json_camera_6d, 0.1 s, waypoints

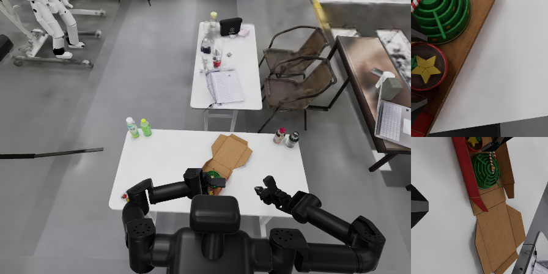R 281 288 1273, -45 -9 89, 79 -51 34, 0. L 19 326 1370, 25 56 79, -12 83 -55, 69. Camera 1376, 1 -55 -84
{"right": {"position": [0.281, 0.288, 1.273], "rotation": [-0.423, -0.857, -0.295, 0.789, -0.508, 0.345], "gripper": 0.000}, "left": {"position": [0.019, 0.326, 1.370], "rotation": [0.962, -0.042, -0.269, -0.117, 0.828, -0.548], "gripper": 0.069}}

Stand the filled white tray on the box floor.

{"right": {"position": [0.281, 0.287, 1.274], "rotation": [-0.418, -0.859, -0.295, 0.792, -0.504, 0.346], "gripper": 0.000}, "left": {"position": [-0.017, 0.295, 1.327], "rotation": [0.961, -0.047, -0.274, -0.112, 0.836, -0.537], "gripper": 0.063}}
